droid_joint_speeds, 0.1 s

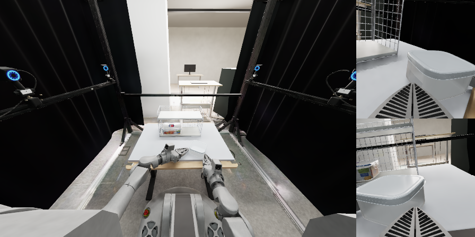R joints -102 3 -7 -107 1 2 -5, 380 -167 27, 97 1 -23, -1 -99 -11, 0. L joints 67 10 12 -77 -6 2 -43, 442 -40 22, 58 -78 -24, -78 -62 12, 0. Base. Camera -123 26 621, 87 1 -49, 1 -100 0

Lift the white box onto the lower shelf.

[0.09, 0.05, -0.07, 0.08, -0.07, -0.02, -0.10, 1.00, 0.04, -0.05, 0.04, -0.08, 0.05, 0.01, 0.12, 1.00, 0.000, 0.000, 0.00]
